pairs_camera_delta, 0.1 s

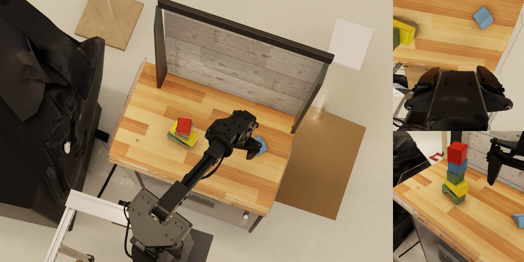R 81 42 1344, -3 38 93, 98 18 -4, 52. Camera 1442, 0 -26 -97

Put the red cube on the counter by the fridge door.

position x=-37 y=-37 z=-15 rotation rx=-8.0 ry=-1.6 rz=-1.7
